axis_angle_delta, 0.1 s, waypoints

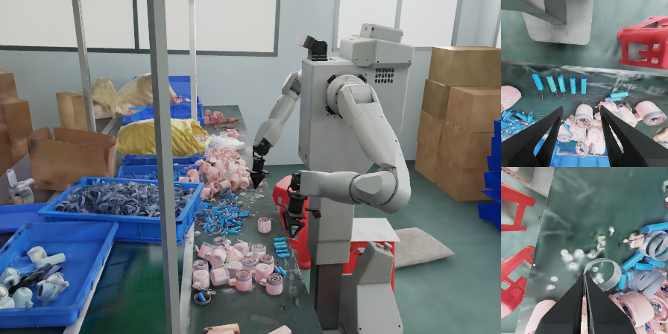R 291 -395 53, 12 7 -99, 90 42 14, 3. L 225 215 113, 16 0 -99, -6 100 -1, 59. Camera 546 1735 947, -10 -93 -34, -99 11 0

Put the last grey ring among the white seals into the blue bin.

right position: 0.8 -0.5 2.0; rotation: -0.24 -0.97 -0.02 2.2; gripper: 0.0
left position: 0.0 0.0 0.0; rotation: 0.24 0.18 0.95 0.6; gripper: 6.0
